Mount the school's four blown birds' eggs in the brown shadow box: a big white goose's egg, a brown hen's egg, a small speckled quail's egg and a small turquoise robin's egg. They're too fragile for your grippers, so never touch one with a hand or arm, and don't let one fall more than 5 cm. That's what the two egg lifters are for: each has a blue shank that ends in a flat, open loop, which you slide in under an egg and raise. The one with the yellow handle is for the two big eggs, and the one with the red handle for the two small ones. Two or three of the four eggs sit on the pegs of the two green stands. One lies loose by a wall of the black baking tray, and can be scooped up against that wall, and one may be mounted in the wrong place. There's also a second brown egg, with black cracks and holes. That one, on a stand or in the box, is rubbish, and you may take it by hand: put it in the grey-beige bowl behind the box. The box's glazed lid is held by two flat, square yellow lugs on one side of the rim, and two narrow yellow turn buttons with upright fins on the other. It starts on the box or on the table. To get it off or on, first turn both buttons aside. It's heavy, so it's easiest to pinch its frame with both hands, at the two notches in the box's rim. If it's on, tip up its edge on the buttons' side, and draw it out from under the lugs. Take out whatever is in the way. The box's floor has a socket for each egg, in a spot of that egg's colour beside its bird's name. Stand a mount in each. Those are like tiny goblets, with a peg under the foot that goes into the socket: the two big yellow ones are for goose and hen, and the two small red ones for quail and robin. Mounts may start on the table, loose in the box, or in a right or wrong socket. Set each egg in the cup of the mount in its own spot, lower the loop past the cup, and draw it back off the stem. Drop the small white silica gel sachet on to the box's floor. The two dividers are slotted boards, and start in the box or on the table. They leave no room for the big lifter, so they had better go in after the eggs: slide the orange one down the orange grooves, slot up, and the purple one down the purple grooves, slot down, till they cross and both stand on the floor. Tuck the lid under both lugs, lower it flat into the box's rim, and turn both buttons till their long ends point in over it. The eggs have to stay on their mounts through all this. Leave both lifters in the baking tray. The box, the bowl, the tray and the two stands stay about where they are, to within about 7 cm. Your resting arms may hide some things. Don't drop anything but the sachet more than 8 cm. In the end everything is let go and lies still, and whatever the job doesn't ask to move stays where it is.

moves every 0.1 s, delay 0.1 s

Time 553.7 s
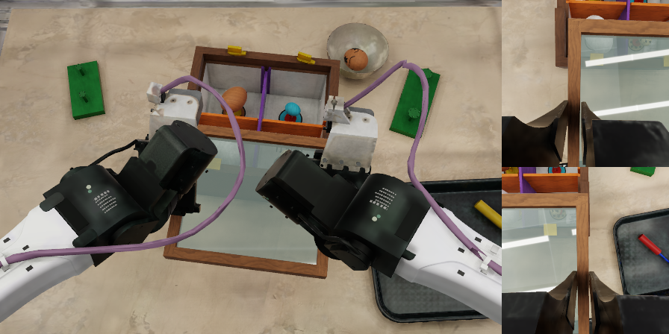C567 R527668312510575565599499487015 L475669319509576565599499487015

R500479556511498500490 L499476552511500499490
R500478556512498500490 L499476553512499499490
R501477554513498499490 L499475551513499499490
R502475552515499499490 L501475550514500498490
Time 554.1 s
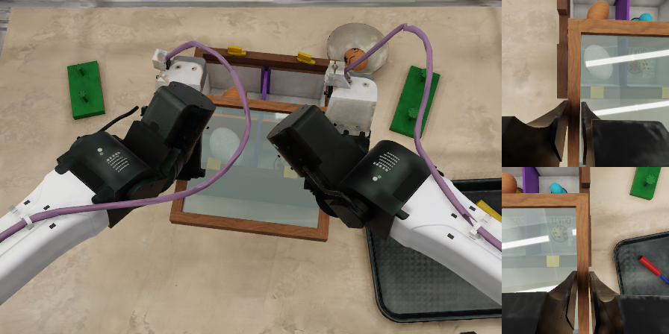C567 R529668326510573568599499487015 L476669332509573568599499487015

R502474551516499498490 L501474548516499497490
R502472551517499497490 L501474549517499496490
R504471552519499496490 L502472550519499496490
R504469553520499496490 L503471552520499496490
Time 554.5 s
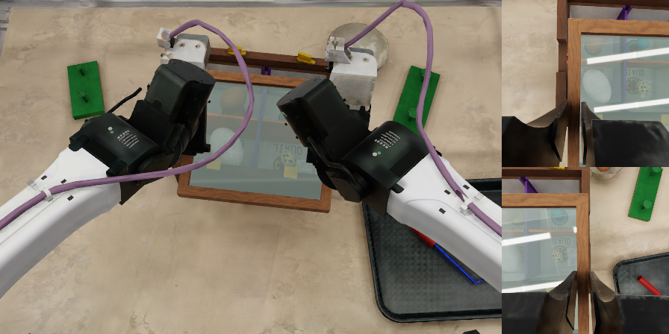C567 R530668336511568572599497488015 L478670343510569572599498488015

R505467553521500496490 L504469552521500496490
R505466553521500496490 L504468553521500496490
R503471545519500496490 L502474545519500495490
R501475539517500495490 L500480539517500495490
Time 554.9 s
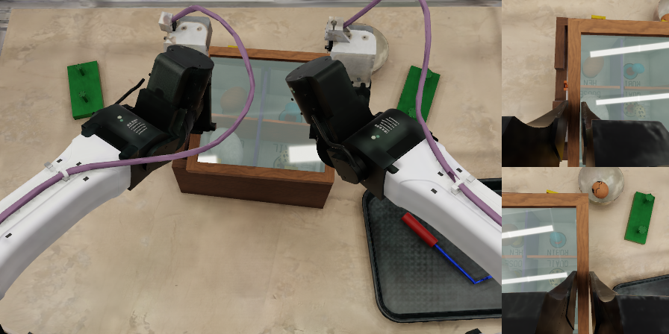C567 R532667347512561578599494489015 L480670354512561578599495488015

R498480528515500495490 L498485528514500495490
R495486519512499495490 L497491520512500495490
R496491514510500496490 L497495515510500496490
R497496511508500497490 L497499512508500497490
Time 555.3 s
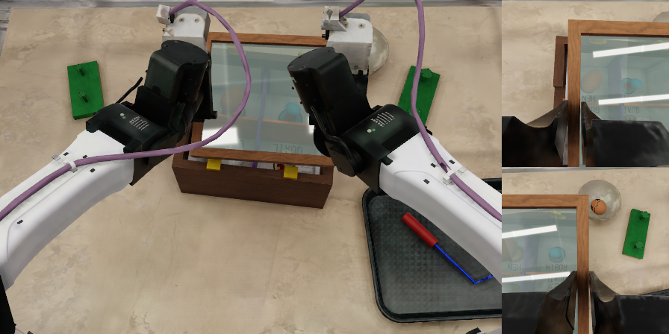C567 R532666353514555582599492489015 L480671359514555582599492488015

R497498510508500498490 L496500510507500498490
R497500510507500498490 L496501509506500498490
R497498509507500498490 L496499509505500499490
R496496508506500498490 L496497508504500499490
